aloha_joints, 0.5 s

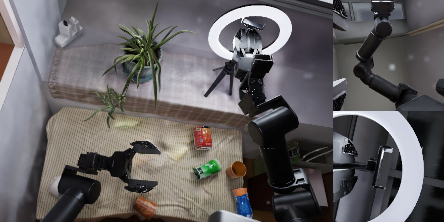R joints -47 -20 30 -99 -27 36 -29, 736 -143 545, 100 2 8, 0 -98 21, 10. L joints -5 36 -34 -85 59 -40 -82, 305 75 355, -8 -89 45, -98 0 -18, 82. Camera 113 234 1133, 44 -18 -88, 5 -97 23
[-0.095, 0.629, -0.585, -1.489, 1.030, -0.702, -1.435, 1.00, -0.814, -0.352, 0.516, -1.731, -0.465, 0.634, -0.513, 0.12]

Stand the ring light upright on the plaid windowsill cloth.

[-0.095, 0.629, -0.585, -1.489, 1.030, -0.702, -1.435, 0.99, -0.821, -0.372, 0.539, -1.726, -0.498, 0.622, -0.533, 0.27]
